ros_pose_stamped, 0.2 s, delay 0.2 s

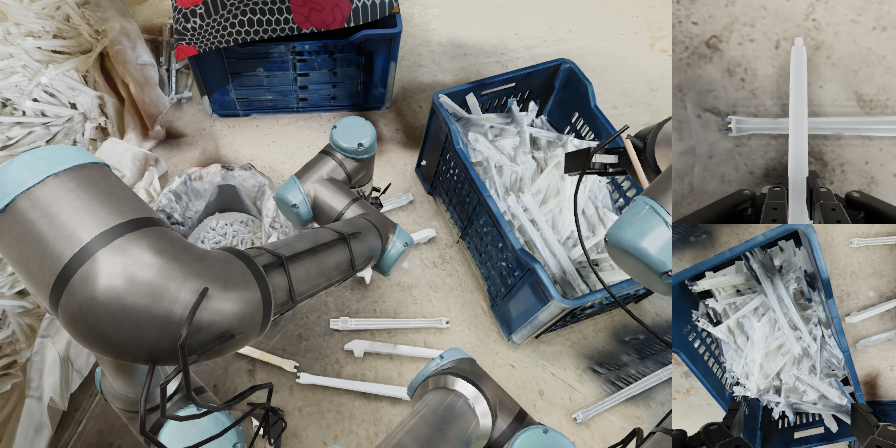R 371 -298 412, 47 -2 -88, -1 100 -2, 88. L 447 46 42, -3 -1 -100, 39 -92 0, 17. Camera -31 46 963, 47 3 -88, 6 -100 0
right_pose: {position: {x: 0.3712, y: -0.2980, z: 0.4116}, orientation: {x: -0.007, y: 0.970, z: -0.011, w: 0.245}}
right_gripper: {position: 0.0876}
left_pose: {position: {x: 0.4471, y: 0.0465, z: 0.0415}, orientation: {x: 0.979, y: 0.201, z: -0.017, w: 0.003}}
left_gripper: {position: 0.0166}

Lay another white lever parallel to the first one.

left_pose: {position: {x: 0.4452, y: 0.0453, z: 0.0330}, orientation: {x: 0.980, y: 0.200, z: -0.017, w: 0.002}}
left_gripper: {position: 0.0000}
